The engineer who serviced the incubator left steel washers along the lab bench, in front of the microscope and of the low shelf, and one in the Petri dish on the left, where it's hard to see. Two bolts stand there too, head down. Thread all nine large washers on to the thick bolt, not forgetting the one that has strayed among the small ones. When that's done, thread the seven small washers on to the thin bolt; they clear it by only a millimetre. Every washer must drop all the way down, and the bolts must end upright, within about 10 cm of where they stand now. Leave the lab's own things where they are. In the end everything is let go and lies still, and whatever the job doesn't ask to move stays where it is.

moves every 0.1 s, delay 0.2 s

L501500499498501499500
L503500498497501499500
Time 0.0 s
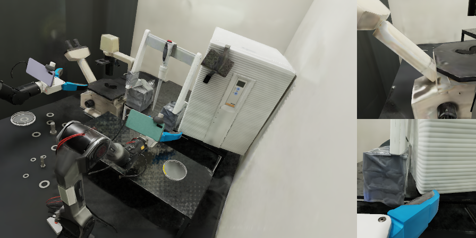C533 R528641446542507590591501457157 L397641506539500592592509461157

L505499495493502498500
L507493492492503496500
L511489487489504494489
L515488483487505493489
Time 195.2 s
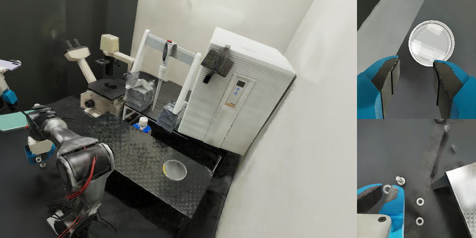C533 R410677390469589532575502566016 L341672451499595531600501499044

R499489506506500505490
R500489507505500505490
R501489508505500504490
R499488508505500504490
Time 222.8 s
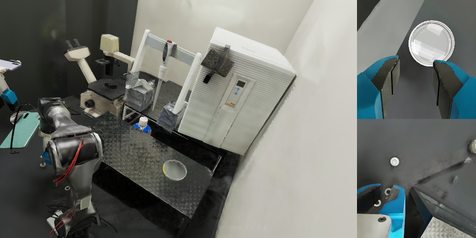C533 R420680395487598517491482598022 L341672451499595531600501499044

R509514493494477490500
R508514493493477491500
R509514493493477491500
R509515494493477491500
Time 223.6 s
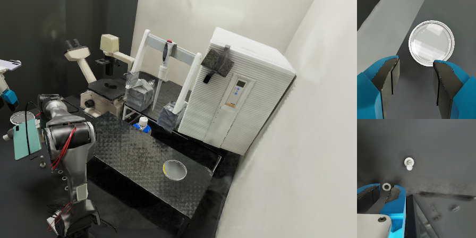C533 R422687395497600506445493583024 L341672451499595531600501499044

R506510495495490496500
R506510495495492496500
R506511495495493496500
R507509495496495497500
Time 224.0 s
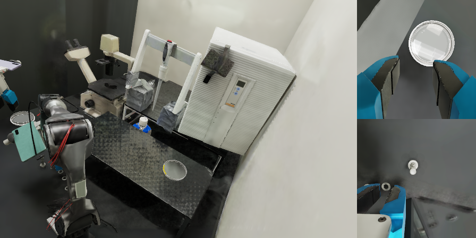C533 R422688395499600504437496578024 L341672451499595531600501499044

R507507494496497497500
R507505494497498498500
R507505494497499498500
R507505494497499498500
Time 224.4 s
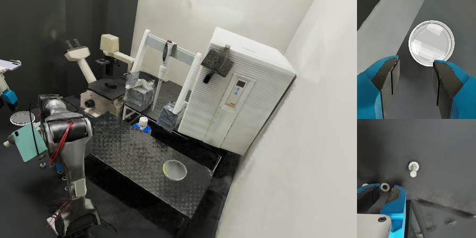C533 R422690395500600503434498575024 L341672451499595531600501499044

R507505494497499498500
R506505494497499498500
R504504495
R503503496
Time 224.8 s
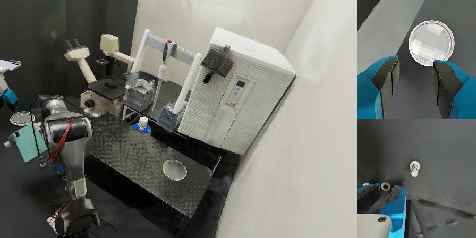C533 R423690395501600502433499575024 L341672451499595531600501499044

R501501498
hold
hold
hold
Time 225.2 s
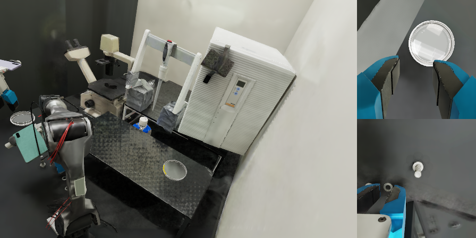C533 R424691394502600500433501574024 L341672451499595531600501499044

hold
R501503500
R502505500
R503507500
R501507501
R500507502
R498507504
R498506504
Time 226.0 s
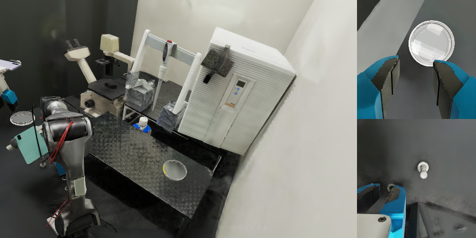C533 R425693393503600499433503574024 L341672451499595531600501499044

R497506503
R497506503
R497507502
R497507502
